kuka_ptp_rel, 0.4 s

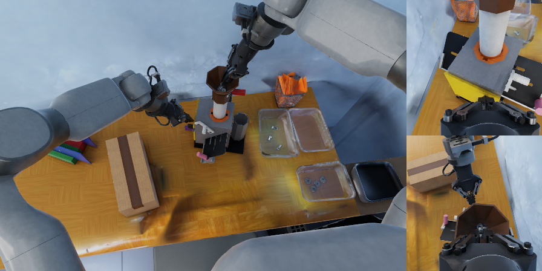R joints 72 67 -114 70 78 -26 -66, 578 -86 350, 4 35 -93, 99 -14 0, 11. L joints 130 70 -67 -75 -86 9 37, 575 12 151, 9 -57 -82, -99 -16 0, 0. Camera 103 34 990, 44 -6 -90, -13 -99 0

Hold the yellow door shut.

R: GRIP(7.3)
L: PTP_REL {A1 0.04, A2 -0.02, A3 -0.03, A4 0.02, A5 0.20, A6 0.07, A7 -0.07}
